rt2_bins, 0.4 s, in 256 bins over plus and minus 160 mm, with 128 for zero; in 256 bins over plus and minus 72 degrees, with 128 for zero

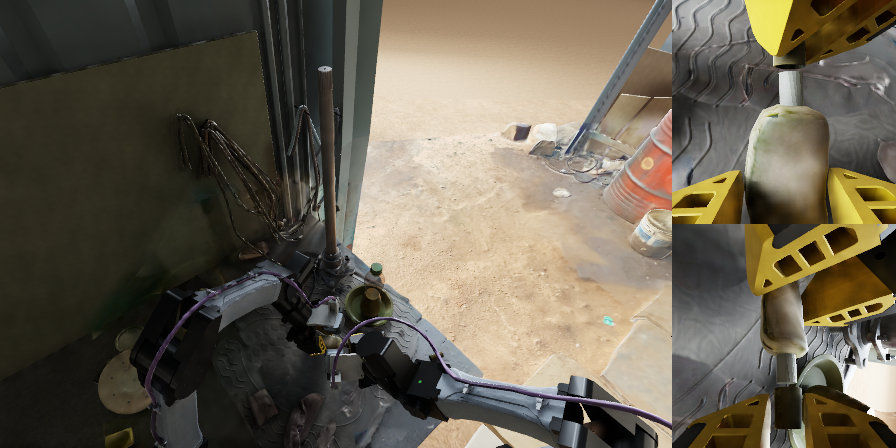R 243 -12 103, 63 46 -62, 68 7 73, 13. L 263 51 81, -25 -61 -75, -96 25 12, 38. Camera -95 25 867, 69 2 -73, 4 -100 2

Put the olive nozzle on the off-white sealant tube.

0 128 131 127 128 128 128 255 129 128 127 128 128 128 255
